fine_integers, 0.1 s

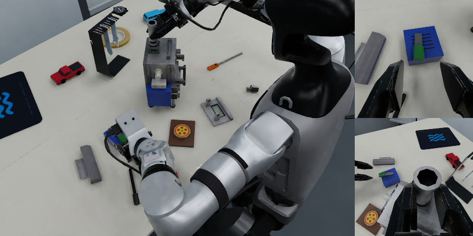R 395 -5 239, 40 77 -50, 88 -47 0, 22. L 292 201 76, 77 -16 -62, -21 -98 0, 45. Camera -78 437 711, 40 -46 -79, -75 -66 0
39514,-543,23905,-20092,-12068,-11608,2186,29164,20118,7621,27280,-2840,13292,4471

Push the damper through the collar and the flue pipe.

39432,-592,23557,-20085,-12081,-11593,0,29143,20090,7599,27285,-2819,13278,4444
